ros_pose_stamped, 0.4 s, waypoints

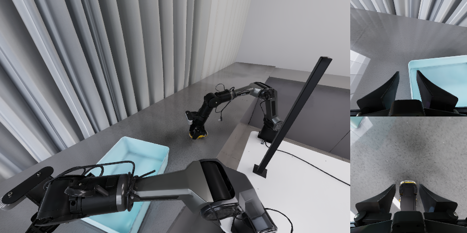R 357 62 36, 26 23 -94, 71 -70 2, 59. L 446 634 140, 63 14 -77, 23 -97 2, 40. Camera 105 584 533, 49 -67 -55, -81 -59 0
right_pose: {position: {x: 0.3575, y: 0.0624, z: 0.0361}, orientation: {x: -0.908, y: -0.379, z: -0.166, w: 0.060}}
right_gripper: {position: 0.0592}
left_pose: {position: {x: 0.4459, y: 0.6336, z: 0.1401}, orientation: {x: -0.933, y: -0.112, z: -0.339, w: 0.032}}
left_gripper: {position: 0.0396}

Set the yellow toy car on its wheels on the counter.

right_pose: {position: {x: 0.3557, y: 0.0577, z: 0.0365}, orientation: {x: -0.908, y: -0.379, z: -0.166, w: 0.060}}
right_gripper: {position: 0.0454}
left_gripper: {position: 0.0399}
